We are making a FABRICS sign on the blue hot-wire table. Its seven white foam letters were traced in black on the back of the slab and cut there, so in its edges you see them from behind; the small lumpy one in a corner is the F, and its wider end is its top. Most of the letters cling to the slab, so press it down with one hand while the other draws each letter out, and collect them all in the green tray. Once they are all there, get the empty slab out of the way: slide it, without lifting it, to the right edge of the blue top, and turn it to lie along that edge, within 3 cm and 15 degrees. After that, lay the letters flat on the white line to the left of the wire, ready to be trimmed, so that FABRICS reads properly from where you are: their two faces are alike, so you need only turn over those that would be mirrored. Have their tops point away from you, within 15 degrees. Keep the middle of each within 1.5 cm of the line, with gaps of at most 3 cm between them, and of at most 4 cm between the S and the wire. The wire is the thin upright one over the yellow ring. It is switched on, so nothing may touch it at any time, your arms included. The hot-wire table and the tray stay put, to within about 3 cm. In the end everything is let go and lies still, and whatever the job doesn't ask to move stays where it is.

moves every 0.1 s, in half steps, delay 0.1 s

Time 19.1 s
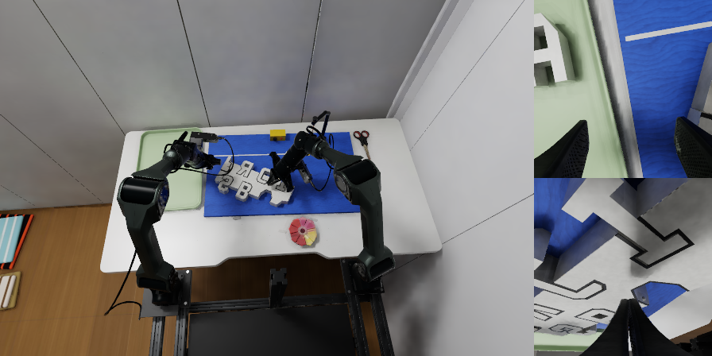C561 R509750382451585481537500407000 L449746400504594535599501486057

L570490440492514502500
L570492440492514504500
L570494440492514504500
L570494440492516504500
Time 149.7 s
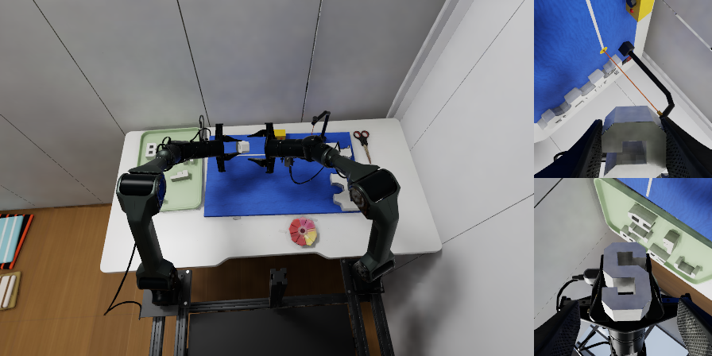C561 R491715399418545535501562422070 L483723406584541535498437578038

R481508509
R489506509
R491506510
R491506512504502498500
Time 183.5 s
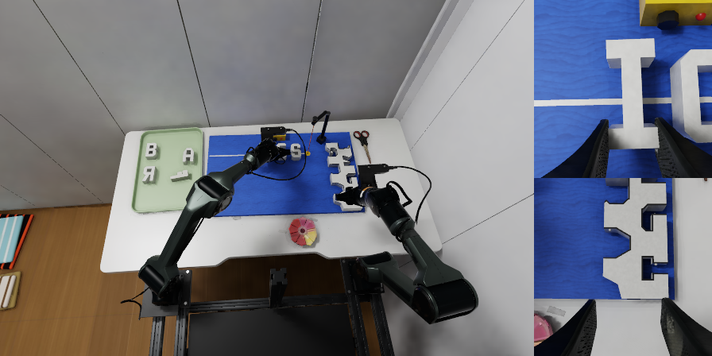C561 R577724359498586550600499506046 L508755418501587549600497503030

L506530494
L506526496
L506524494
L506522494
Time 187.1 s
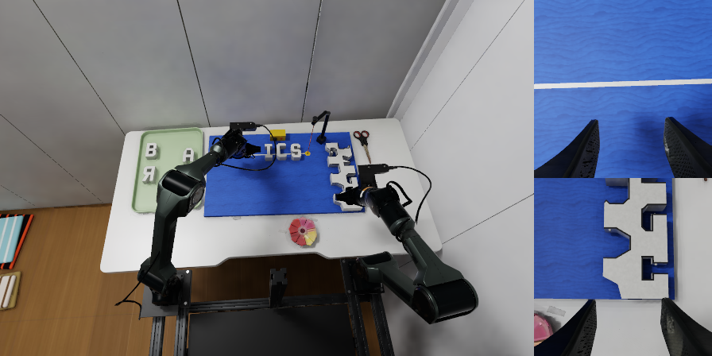C561 R577724359498586550600499506046 L478746413498591540600501503046

L422490493498502498500
L440492498
L438492498500500498505
L432494496500500498505
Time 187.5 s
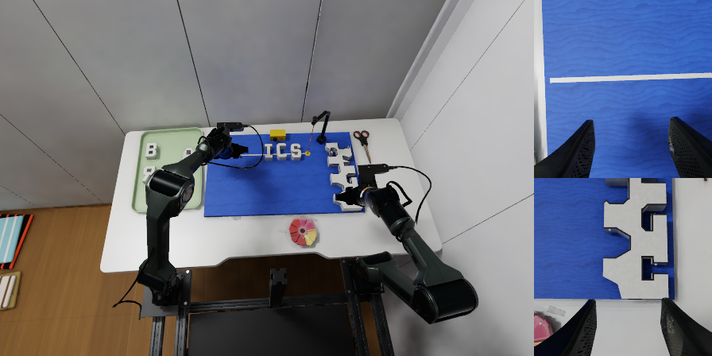C561 R577724359498586550600499506046 L467745412498593538600501502051

L422494493
L440494498
L438494498500500498500
L432494498
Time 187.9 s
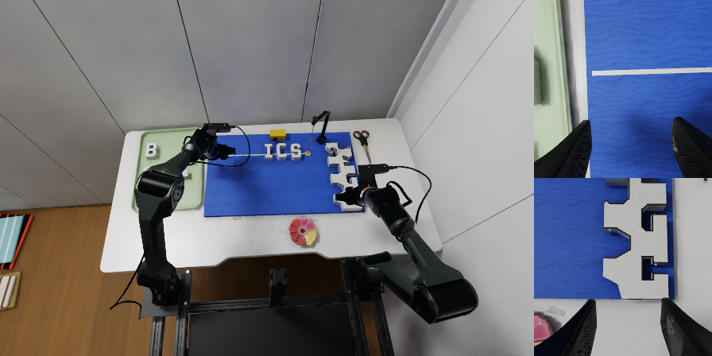C561 R577724359498586550600499506046 L456745411499593536600500503053

L422494493498502498500
L440496496
L438496496500500500507
L432498494500500500507
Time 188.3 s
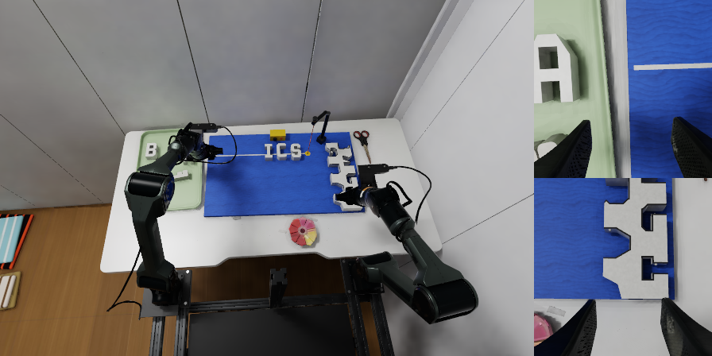C561 R577724359498586550600499506046 L445745410499594534600500502056

L420500493
L438498496
L438498496500500500500
L432498496
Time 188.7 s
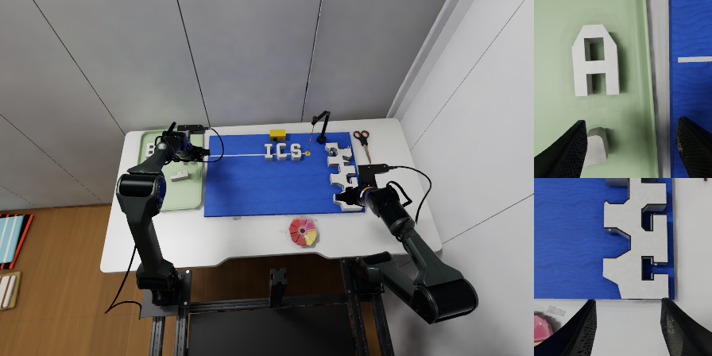C561 R577724359498586550600499506046 L433746409499595532600500502060

L420500493498500500500
L436500492
L436504490
L430506490496500500500
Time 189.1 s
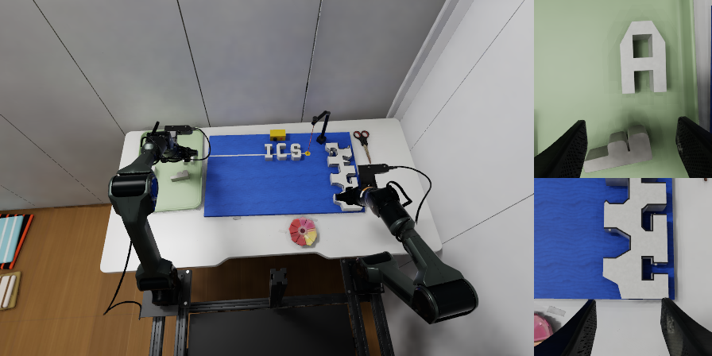C561 R577724359498586550600499506046 L422746408499595531600500503060

L420508489
L436508490
L436512492496500500500
L430514492494500500500
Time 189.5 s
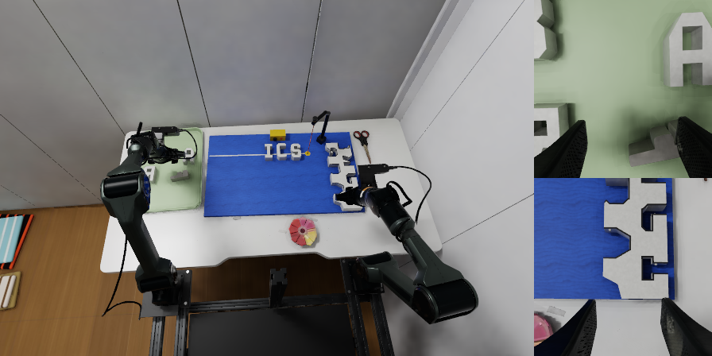C561 R577724359498586550600499506046 L411747407499595530600500502060

L426516492494500500500
L444512491
L454512493496500500500
L458512494
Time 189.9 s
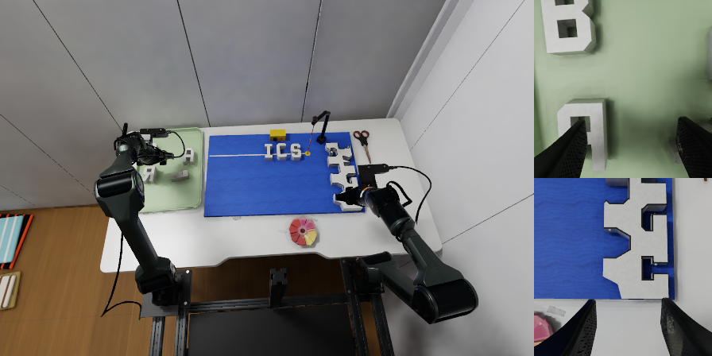C561 R577724359498586550600499506046 L400748405499596527600500502060

L460514494496500500500
L462514494
L468512494496498500500
L482508497
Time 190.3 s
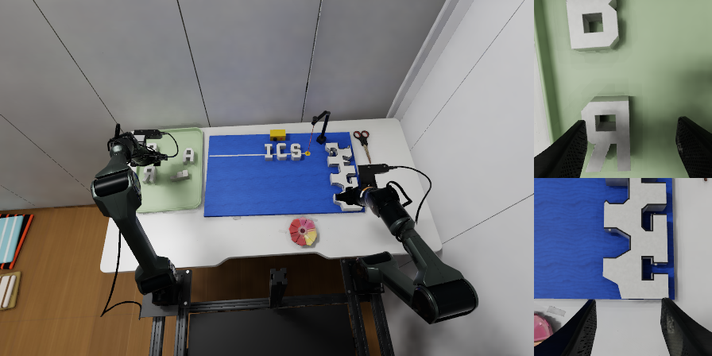C561 R577724359498586550600499506046 L394750405499597526600500502060

L486508497
L486508495496500500500
L482510495
L480510495
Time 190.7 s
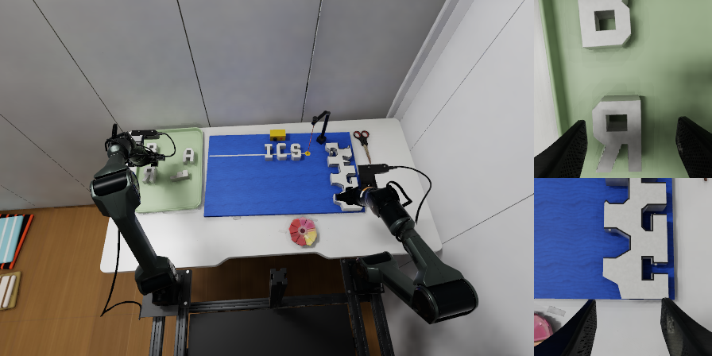C561 R577724359498586550600499506046 L393750405499597525600500502060

L478510495
L484508497
L490506497
L496506498
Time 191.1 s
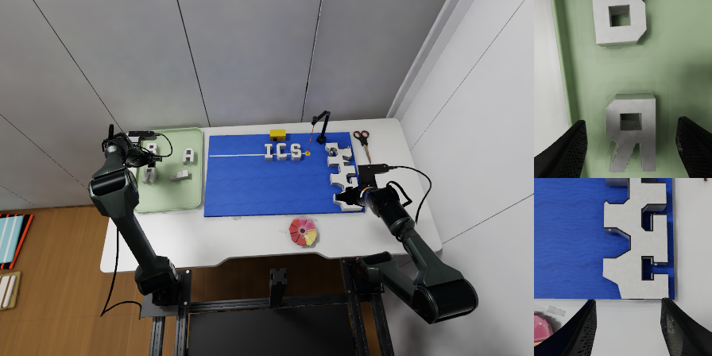C561 R577724359498586550600499506046 L390751404499597524600501502060

L498504498
L498504498
L498504498
L498504498
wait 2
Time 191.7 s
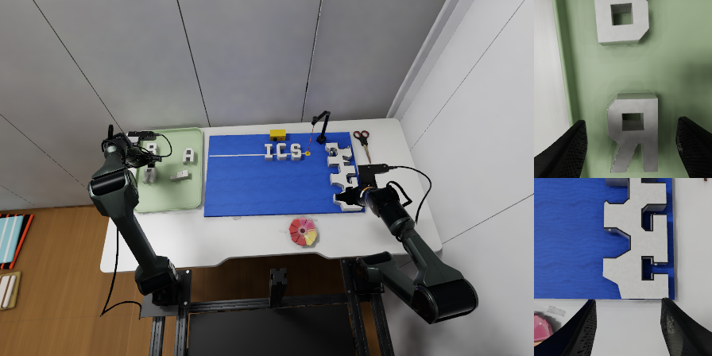C561 R577724359498586550600499506046 L390752404499597524600500502060

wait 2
L502516500
L502530500
L502548502
L504562504
L504554504500502502500
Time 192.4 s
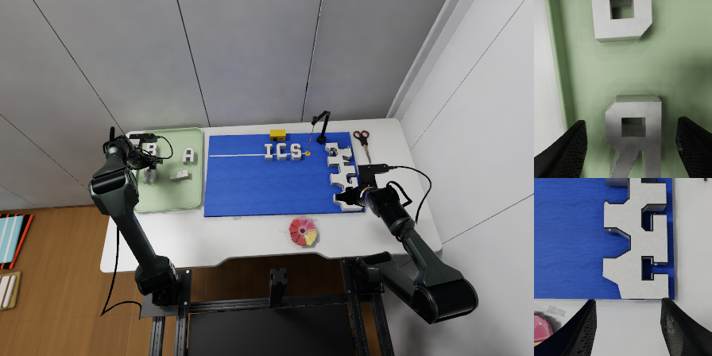C561 R577724359498586550600499506046 L390758404500597523600500503060

L504542504
L502522504
L502510504
L502504502502500500496
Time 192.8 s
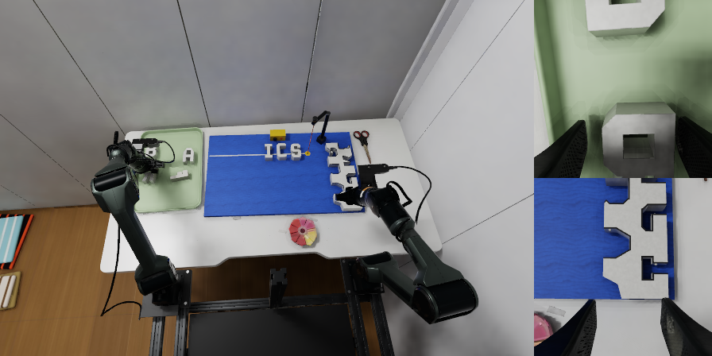C561 R577724359498586550600499506046 L389763404499597523600500503060

L504504502
L504502502
hold
hold
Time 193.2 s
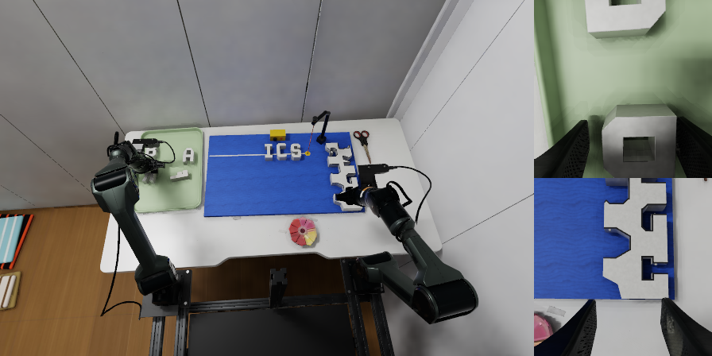C561 R577724359498586550600499506046 L389763404499597523600500503057

hold
L502500500500500500483
L500500500500500500483
L500500500500500500492
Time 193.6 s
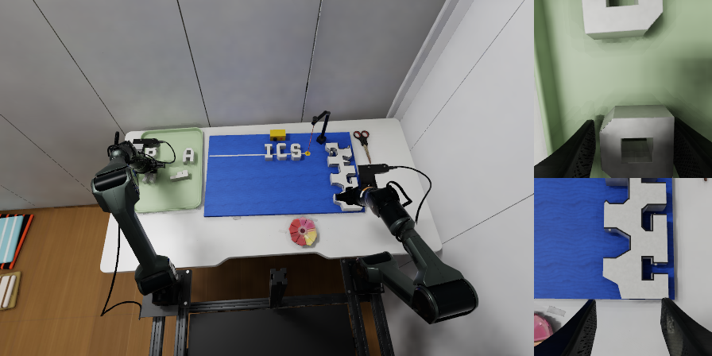C561 R577724359498586550600499506046 L390763404499597523600500502042

hold
hold
hold
L500498500500500500479
L500496500500500500479
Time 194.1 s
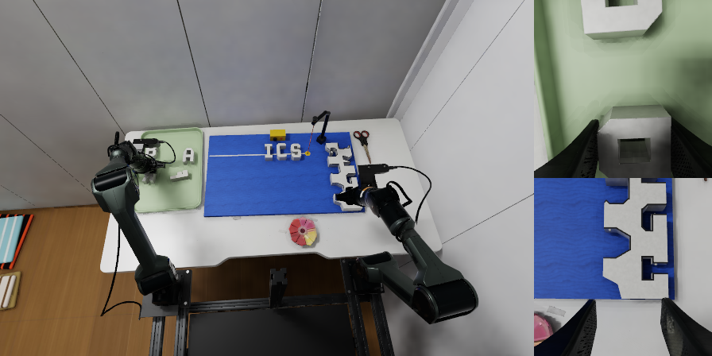C561 R577724359498586550600499506046 L390763404499597523600500502042

L500472500500500500480
L500448498
L500432498
L498422502
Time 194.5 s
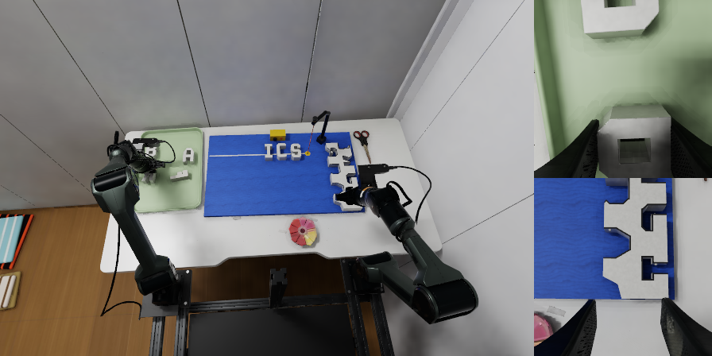C561 R577724359498586550600499506046 L390759404500597523600499502042

L496440504
L494462502
L494478500
L494482500
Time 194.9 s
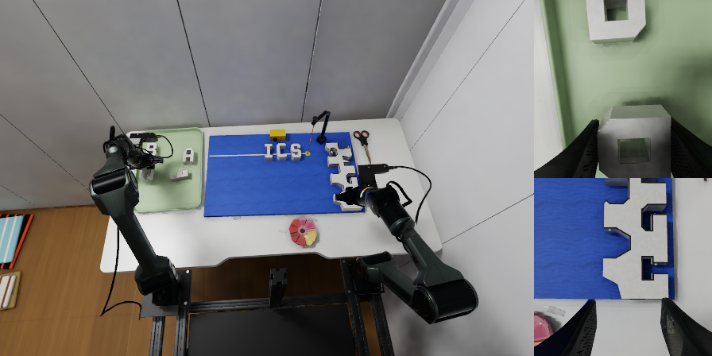C561 R577724359498586550600499506046 L391754404501597523600499502042

L494482500
L494482500
L494484502
L496488502
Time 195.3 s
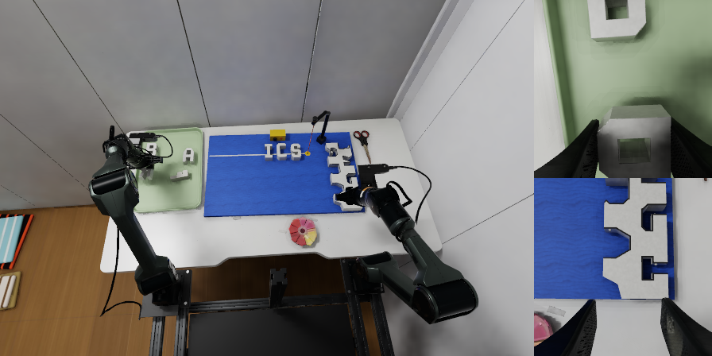C561 R577724359498586550600499506046 L390753404500597523600499502042

L498494502
hold
hold
hold
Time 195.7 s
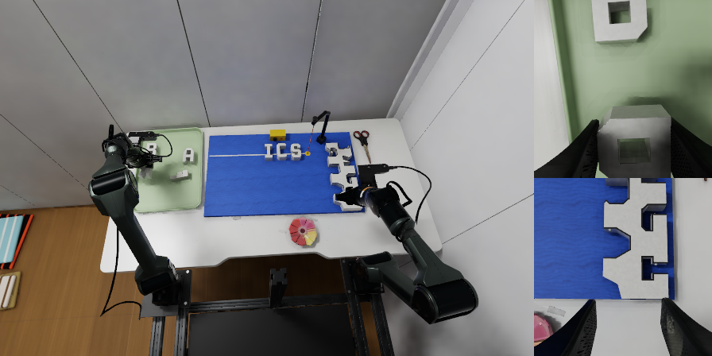C561 R577724359498586550600499506046 L390752404500597523600500502042

R488498505496504508500 L510496501498496492490
R477496511491506514500 L522492499497490486490
R455492519484512525500 L544488501494480474490
R436492526478514533500 L562484500492474465490
R422490529476516539506 L578480499490470459490
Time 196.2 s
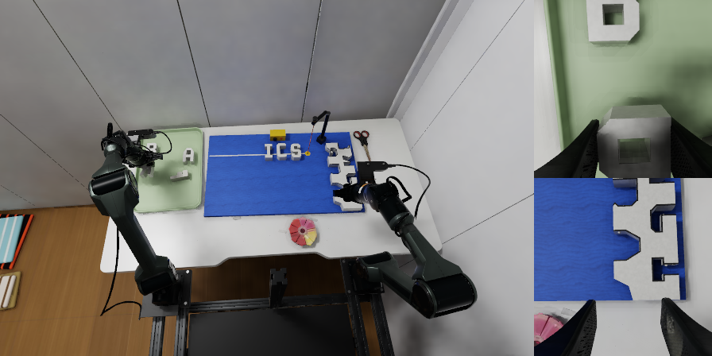C561 R572723361491588546600509501046 L394750404507597521599491511042

R414490531476516539506 L588478499491472457490
R437492522482512529500 L570484500492480469490
R437490522482512527500 L570480502494480472490
R428490526480512529500 L576476503494478470490
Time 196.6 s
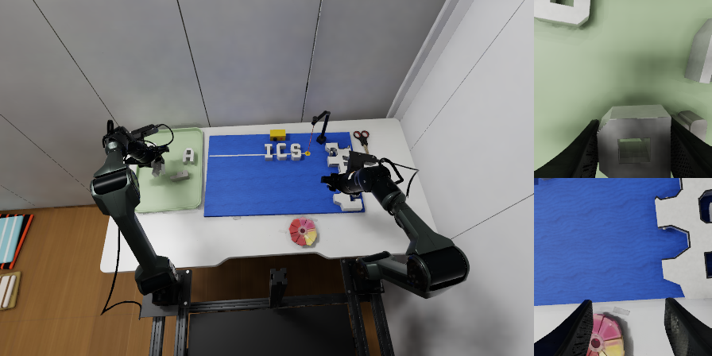C561 R561722366479591537596526492052 L404747404521596518594475525042

R438492524482510525500 L566480502496482472490
R432490524482510527507 L572478500494480470490
R426490526480510529507 L578478499492478467490
R439490522482510525500 L568482498492482471490
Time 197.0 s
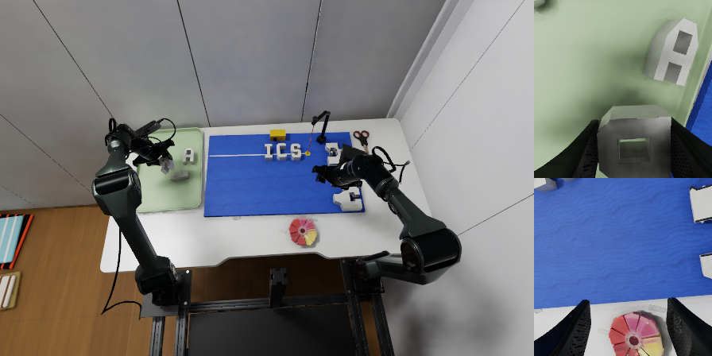C561 R551720370468590530591538483058 L414743405532593520585463537042

R432490524482510527500 L574482496492480469490
R426488528480512531500 L578480495492478465490
R436490524482510525500 L568484494494482472490
R432488524482510527506 L572482496492480469490
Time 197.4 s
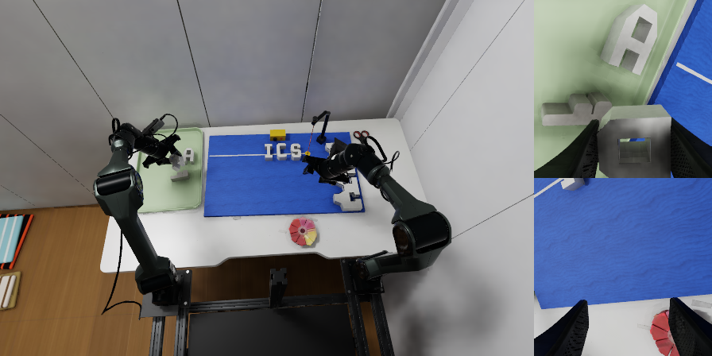C561 R541719375457587524583548473058 L424739405543588521574452547042

R424488528480512529506 L578480497492478467490
R437488522482510525500 L568482496492482471490
R432488524482510527500 L572480498492480469490
R424486526480510531500 L576478499492478467490
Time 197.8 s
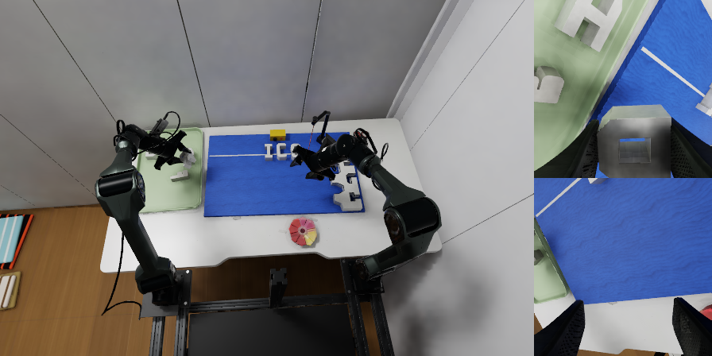C561 R531718379447583520575556464064 L434736405552582523561445557042

R435488522482510527500 L564482498494482472490
R430486524482510529506 L568480502494480470490
R426484528480512531506 L574478502494476468490
R436486524484510525500 L562482504494478474490
